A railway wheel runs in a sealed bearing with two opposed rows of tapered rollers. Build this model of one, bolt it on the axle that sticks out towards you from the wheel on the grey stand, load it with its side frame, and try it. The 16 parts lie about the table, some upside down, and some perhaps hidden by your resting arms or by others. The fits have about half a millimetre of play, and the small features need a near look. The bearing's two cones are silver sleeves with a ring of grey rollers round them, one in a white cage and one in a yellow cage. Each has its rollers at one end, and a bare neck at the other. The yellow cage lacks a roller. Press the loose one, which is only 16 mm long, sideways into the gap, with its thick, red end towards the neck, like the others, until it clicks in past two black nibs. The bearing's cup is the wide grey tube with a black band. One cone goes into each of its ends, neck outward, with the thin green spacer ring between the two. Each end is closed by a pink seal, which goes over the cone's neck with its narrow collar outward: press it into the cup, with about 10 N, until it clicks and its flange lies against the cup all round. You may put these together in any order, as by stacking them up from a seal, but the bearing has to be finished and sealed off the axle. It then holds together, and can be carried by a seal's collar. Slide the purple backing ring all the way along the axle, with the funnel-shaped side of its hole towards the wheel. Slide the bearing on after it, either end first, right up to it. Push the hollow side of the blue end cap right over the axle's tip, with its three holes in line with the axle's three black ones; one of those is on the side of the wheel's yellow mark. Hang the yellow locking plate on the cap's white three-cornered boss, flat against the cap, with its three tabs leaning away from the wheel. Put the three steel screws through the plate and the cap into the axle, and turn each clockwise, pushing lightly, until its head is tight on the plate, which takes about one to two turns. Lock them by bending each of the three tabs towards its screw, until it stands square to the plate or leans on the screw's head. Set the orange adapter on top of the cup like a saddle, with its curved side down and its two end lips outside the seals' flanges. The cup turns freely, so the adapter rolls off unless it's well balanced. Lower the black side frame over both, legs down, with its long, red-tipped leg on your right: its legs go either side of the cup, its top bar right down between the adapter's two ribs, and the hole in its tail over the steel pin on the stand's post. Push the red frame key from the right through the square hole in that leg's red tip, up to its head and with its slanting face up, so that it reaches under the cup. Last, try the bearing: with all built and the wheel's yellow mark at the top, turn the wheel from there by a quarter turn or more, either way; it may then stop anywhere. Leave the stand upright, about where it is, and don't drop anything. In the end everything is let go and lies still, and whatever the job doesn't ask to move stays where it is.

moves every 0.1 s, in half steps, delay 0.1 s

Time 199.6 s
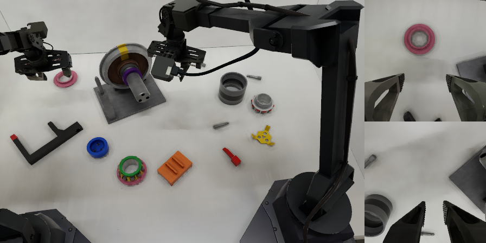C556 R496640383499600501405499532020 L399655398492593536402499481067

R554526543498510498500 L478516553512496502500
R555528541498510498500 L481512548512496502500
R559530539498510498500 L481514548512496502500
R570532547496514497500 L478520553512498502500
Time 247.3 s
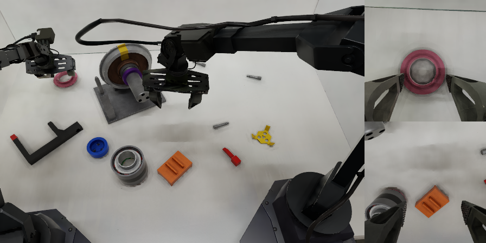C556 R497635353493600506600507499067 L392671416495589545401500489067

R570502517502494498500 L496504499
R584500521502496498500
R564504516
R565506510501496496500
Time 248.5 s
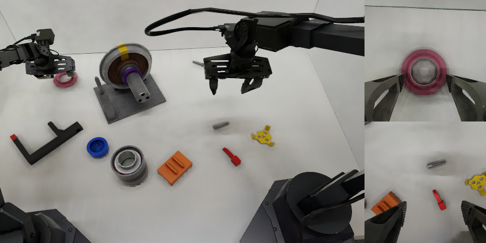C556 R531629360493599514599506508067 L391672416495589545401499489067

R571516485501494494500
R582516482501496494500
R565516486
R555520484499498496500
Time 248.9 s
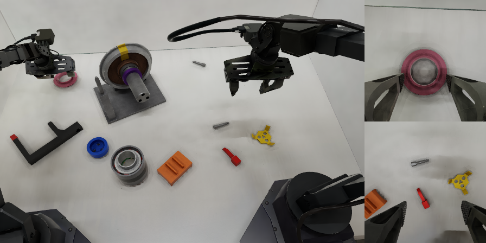C556 R544628358494598517599504511067 L391672416495589545401499489067

R545520481497494495500
R543520482497496495500
R537522483495498495500
R531522484494498497500
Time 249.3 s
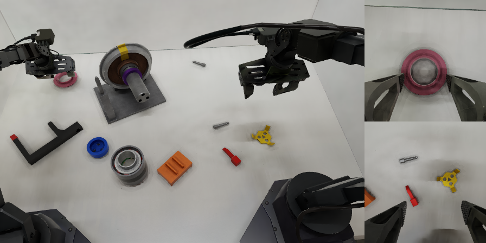C556 R550628356495598519599502513067 L391672416495589545401499489067

R524522486
R518520489
R514520490494498497500
R516520488
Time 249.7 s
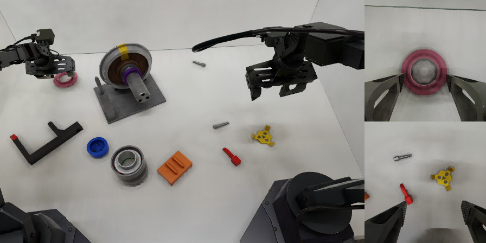C556 R554628355496598520599501514067 L391672416495589545401500489067

R518522487
R520522487494500497500
R514522490
R507522491494500499500
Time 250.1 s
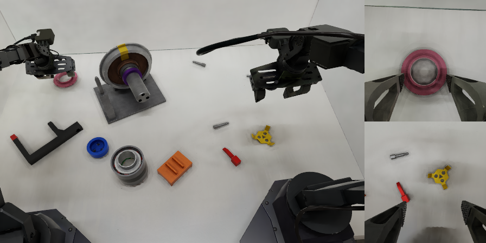C556 R556628354496598521599501515067 L391672416495589545401500489067

R503522492492498499500
R503520492492500499500
R503522492492500499500
R503522492492500499500
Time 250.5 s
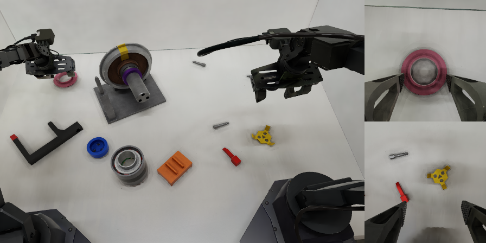C556 R556629354497598521599500515067 L391672416495589545401500489067

R503516496
R503512496
R502506498
R500502500
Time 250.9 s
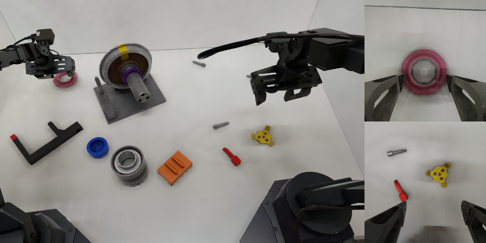C556 R557630353497598518599500515067 L391672416495589545401500489067

hold
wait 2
L500500502500494500500
L502504502500490500500
L501508504500482500500
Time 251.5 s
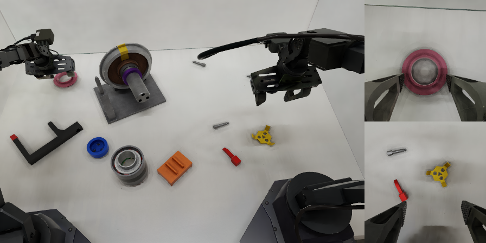C556 R557631353497598518599500515067 L391672416494589545401500487067

L501510506500478500500
L504510511500484500500
L506512513500492502500
L506512511
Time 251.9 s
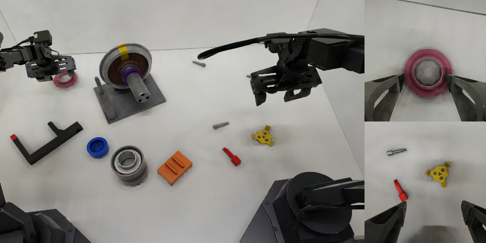C556 R557631353497598518599500515067 L389674416488589543403500474067

L506508511
L504510511
L507510507
L505508507
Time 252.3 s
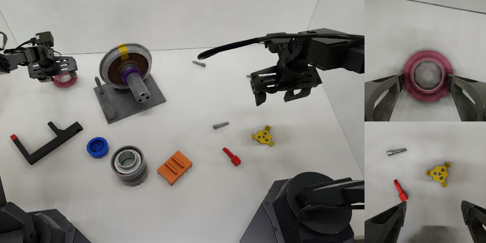C556 R557631353497598518599500515067 L389676417487589543404499474067

L505506507
L507504505
L506506503
L506506501
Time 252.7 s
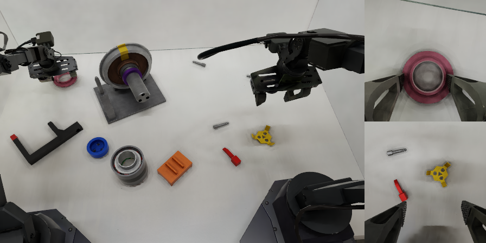C556 R557631353497598518599500515067 L389676418487589543404499474067

L506506499
L506506499
L506504501
L508506499
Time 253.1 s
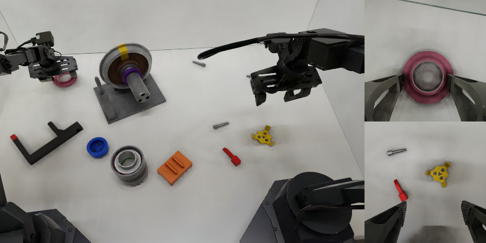C556 R557631353497598518599500515067 L389676418487589543404499473067

L506506499
L506504499
L506504499
L504504499
L504504499
L504504499
L504504499
L506504499
L504504499
L506504499
L506504499500500500460
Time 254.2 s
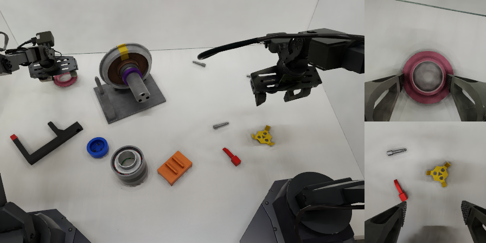C556 R557631353497598518599500515067 L389676419487589544404499473067

L504504499500500498460
L497502495498498500460
L493502495498498500460
L495502495500498500460
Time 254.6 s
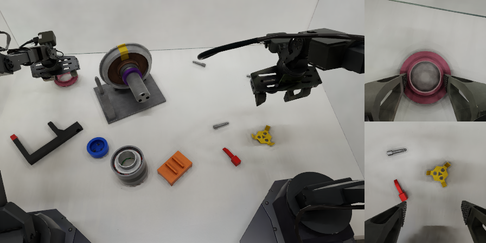C556 R557631353497598518599500515067 L391676419487589544404499474057

L493484495
L495468495
L494448497
L494434501
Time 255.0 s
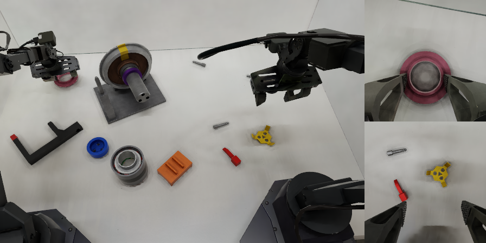C556 R557631353497598518599500515067 L391676417488590542404499473057

L495438509
L494444515508500501490
L492452515508500501490
L492454515508500501490
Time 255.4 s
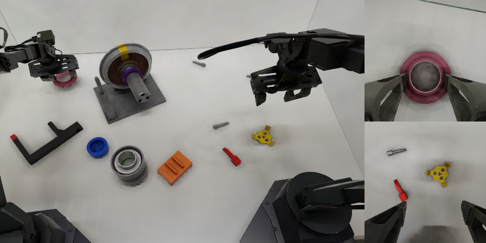C556 R557631353497598518599500515067 L391674416488591540404499473057

L491452517510500503490
L491452519510500503490
L492464515508500501490
L495480507
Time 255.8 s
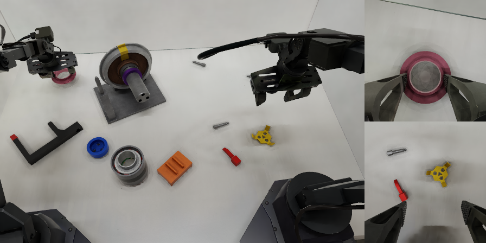C556 R557631353497598518599500515067 L391671417488590542404499474057

L493484507
L495492503
L496496501
L498496502
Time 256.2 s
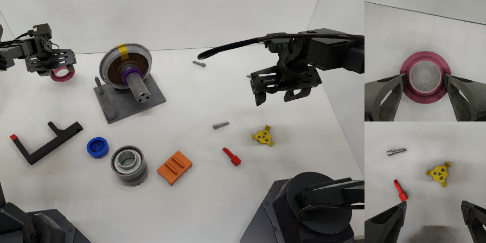C556 R557631353497598518599500515067 L390669418488589543404500473057

hold
hold
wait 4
L506486501
L512476500
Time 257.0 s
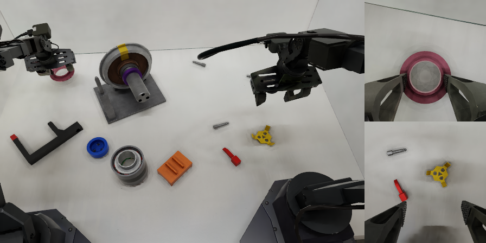C556 R557631353497598518599500515067 L390668418488589543404500473057

L527444496498498498490
L542424490495496495490
L558402480493496495490
L567396474491498495490
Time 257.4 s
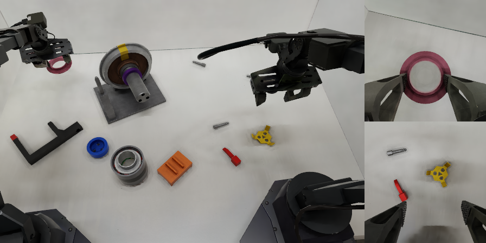C556 R557631353497598518599500515067 L392657418488589543404501471057

L568394464491498495490
L565394457492498497490
L562400449490496497490
L561404443490496497490
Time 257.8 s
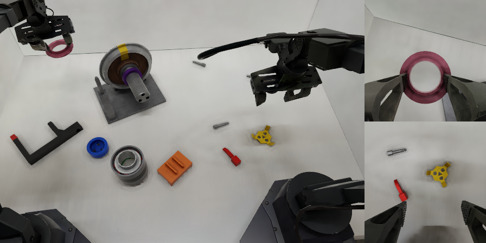C556 R557631353497598518599500515067 L402635413489591541405503469057

L566418441489494494490
L572430438489492494490
L579466443486492496490
L584490450486492496490
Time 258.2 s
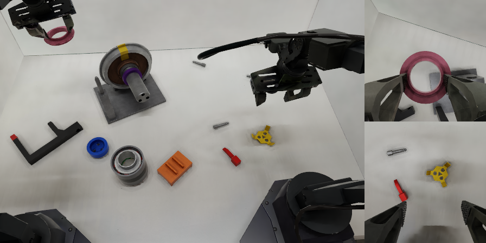C556 R557631353497598518599500515067 L414615403490592538407505463057

L580508455486492498490
L580518455486492500490
L578524455486490500490
L580528455486490500490
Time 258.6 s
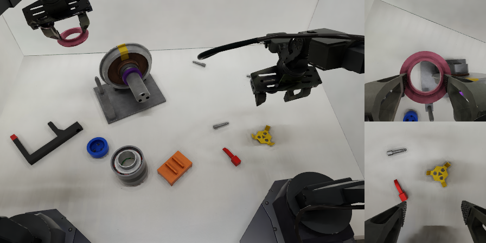C556 R557631353497598518599500515067 L426614398490594533410505457057

L558524466488494500490
L556526462488494502490
L560524454487490504490
L567526447487488504490
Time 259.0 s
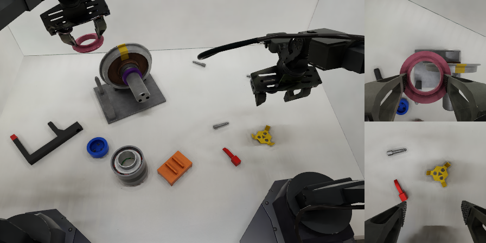C556 R557631353497598518599500515067 L437615392489595529412504452057

L557524458489494504490
L553524456489492504490
L554522450491488507490
L562524441491486507490
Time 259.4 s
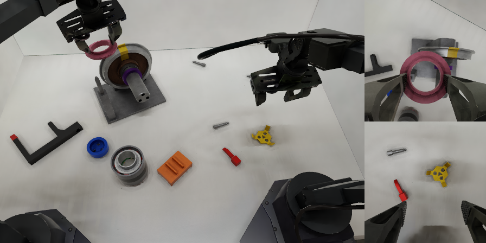C556 R557631353497598518599500515067 L447615386486596526416503446057

L552524453491492507490
L546522448491492509490
L543522442492488511490
L553520433494486511490
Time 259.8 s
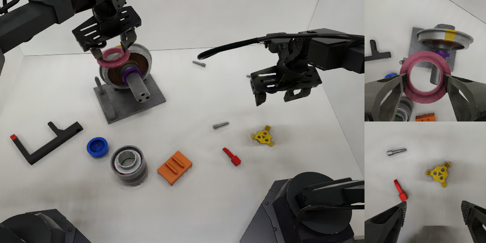C556 R557631353497598518599500515067 L456615378483596524421501439057

L545522446495492509490
L541522445496490512490
L536524439496486514490
L543522430498484514490
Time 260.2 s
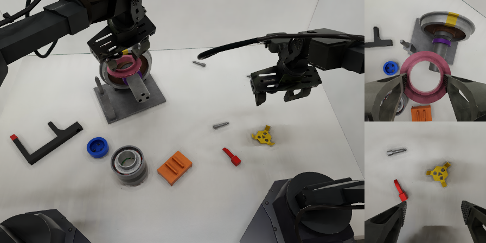C556 R557631353497598518599500515067 L464614369478595523426499433057

L552540435500486514490
L551560443502484516490
L532556460500490516490
L521578479498494516490
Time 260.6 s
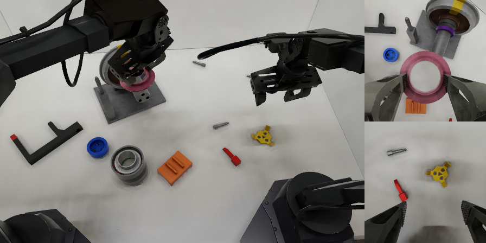C556 R557631353497598518599500515067 L474616360473593525433501426057

L517596493498494514490
L519610497498494514490
L513584492496498514490
L514586488496500512490
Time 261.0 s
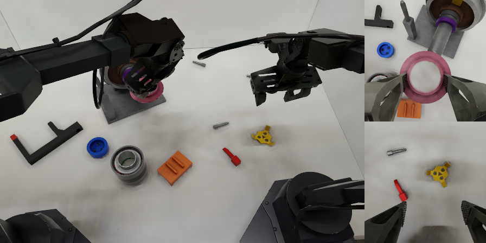C556 R557631353497598518599500515067 L479627360469591527437501423057

L512596490496498512490
L514612490498498512490
L508590487496500512490
L507590483496500512490
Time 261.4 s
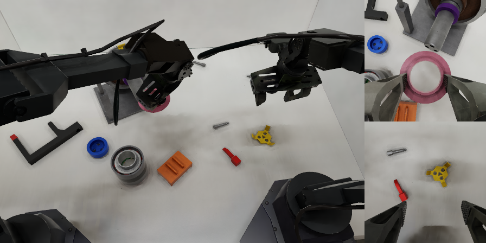C556 R557631353497598518599500515067 L482637361468590528438503421057

L505600481496498512490
L508614477496498512490
L503590478496500512490
L498590475494502511490
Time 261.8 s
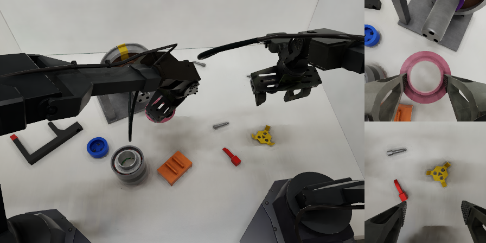C556 R557631353497598518599500515067 L485649360467590529440504420057

L496598471494502511490
L496602471496500512490
L496580473496500512490
L490572474494502511490
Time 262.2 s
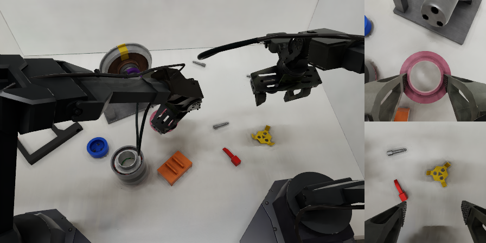C556 R557631353497598518599500515067 L487661359466589530440504420057

L487568476495502509490
L486566474495500509490
L486562474494500511490
L486552476494502511490
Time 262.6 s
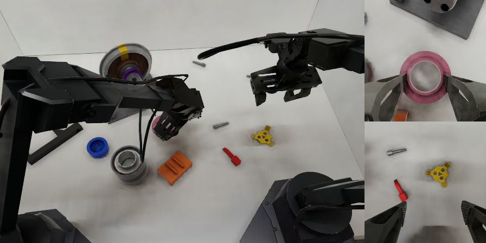C556 R557631353497598518599500515067 L487666359466589530441505420057

L485548478494502511490
L485546478495502509490
L483546479495502509490
L483546479494502511490
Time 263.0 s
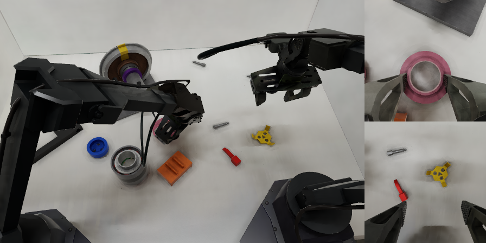C556 R557631353497598518599500515067 L488670358466589531440505420057

L481544477492500511490
L483540477492500511490
L485538479495502509490
L487534482495500507490
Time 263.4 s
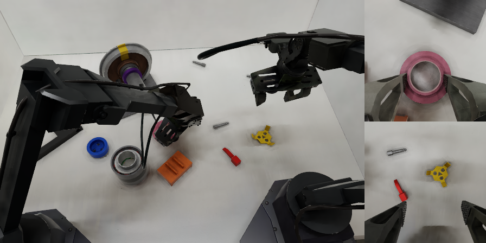C556 R557631353497598518599500515067 L487672358466589530440504420057

L485530481495500509490
L483528481495500509490
L485528481495500509490
L485528479495500509490
L485528481495500509490
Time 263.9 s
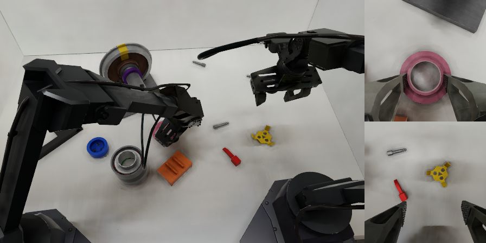C556 R557631353497598518599500515067 L487673358466589530440504420057

L486522484495500507490
L492514489497502506490
L493506491
L495504495
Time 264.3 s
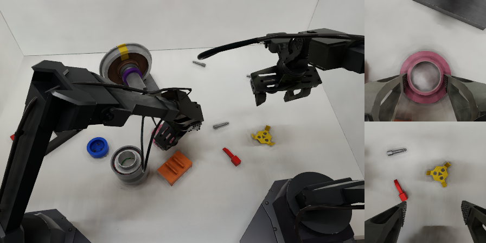C556 R557631353497598518599500515067 L486676356463588528440501420057

hold
hold
hold
L500500502500500500514
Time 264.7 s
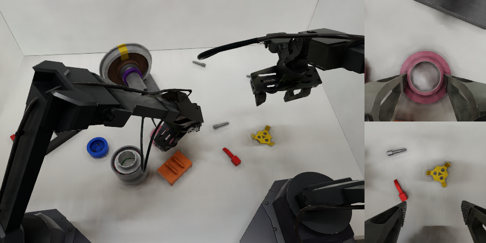C556 R557631353497598518599500515067 L486676356463588528439500420057

L498502500500500500511
L500500500500500500509
hold
hold
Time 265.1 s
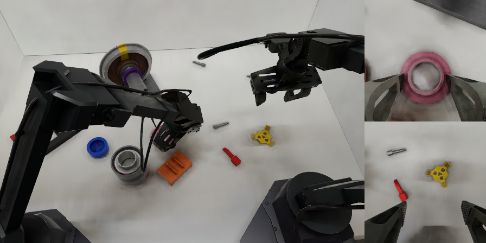C556 R557631353497598518599500515067 L485676355462588528439500420067

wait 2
L504486499
L506474499
L511452494
L517428494
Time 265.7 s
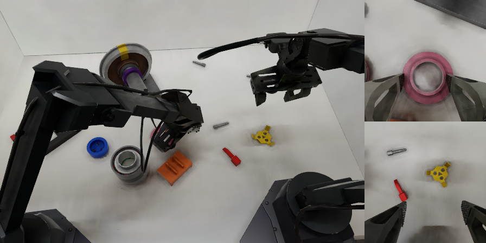C556 R557631353497598518599500515067 L485675355461588527440499420067

L519430497
L517442496
L514462500
L512474504
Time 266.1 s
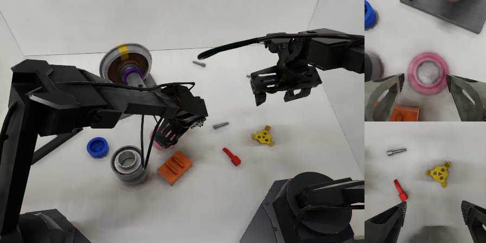C556 R557631353497598518599500515067 L486667353461588527440498420067

L509480507
L511482508
L511482508
L509486507
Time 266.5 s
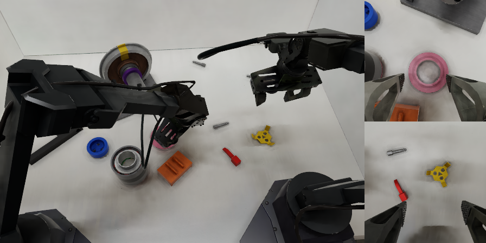C556 R557631353497598518599500515067 L487665353461588528440499420067

L508490503
L504496503
hold
hold
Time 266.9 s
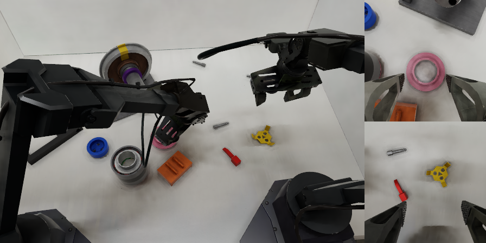C556 R557631353497598518599500515067 L488664354462588528440500420067

hold
R493502505500496500500 L488494502496502499500
R485504508500492500500 L479488507494502501500
R469506518498482498500 L453478513490506500500
R455504528498474498500 L427472515484506502500
R458502526498474498500 L427476513486504500500
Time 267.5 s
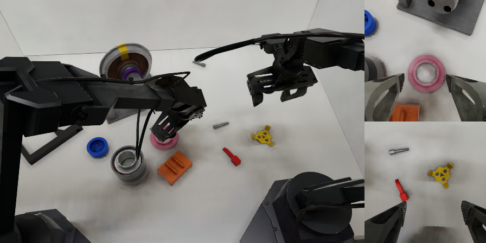C556 R554632354497599516598500521067 L485661355464590526436496424067

R456504526500476498500 L426478509486504500500
R449508527500474498500 L425476503484508500500
R443510530498470498500 L417472502482510497500
R459504520498478498500 L435484502488504498500
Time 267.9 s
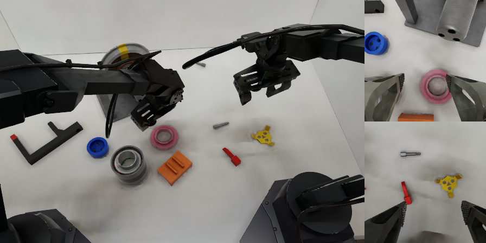C556 R547634358496599514594499535067 L474655357466592520431490429067

R459506520500480498500 L436486498488504498500
R451508519500476498500 L431484489486510498500
R440512521498470498500 L418474492484512496500
R455506515500478500500 L436486494488504496500
